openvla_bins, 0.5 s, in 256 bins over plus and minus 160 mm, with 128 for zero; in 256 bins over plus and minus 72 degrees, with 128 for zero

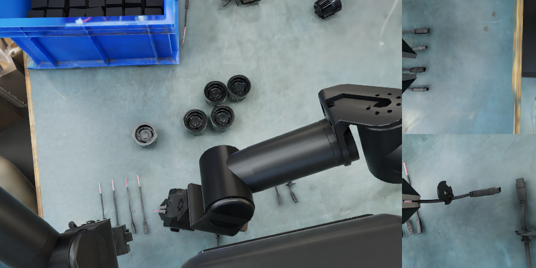R -80 176 878, -41 19 89, -16 95 -28, 3. L -189 232 861, -2 15 99, -98 21 -5, 19. Camera 955, 0 -24 -97

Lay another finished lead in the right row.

188 96 135 121 147 170 0 128 128 128 128 128 128 48
